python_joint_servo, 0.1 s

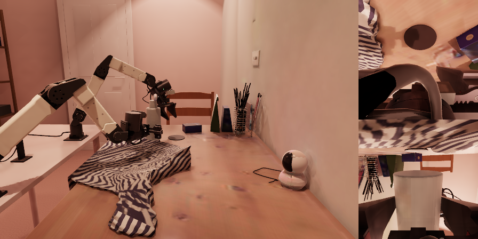R joints 39 141 85 49 -28 -3, 430 165 108, 37 92 -11, -93 38 1, 70. L joints 18 119 94 -37 28 43, 494 387 114, 53 -32 -79, 51 86 -1, 70. Camera 596 -908 394, -4 97 -22, 100 4 -1
right.servo_j([0.689, 2.459, 1.485, 0.850, -0.484, -0.052])
right.gripper.move(0.070)
left.servo_j([0.322, 2.077, 1.637, -0.654, 0.495, 0.747])
left.gripper.move(0.070)

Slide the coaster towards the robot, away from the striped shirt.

right.gripper.move(0.029)
left.servo_j([0.280, 2.156, 1.710, -0.636, 0.391, 0.622])
left.gripper.move(0.071)
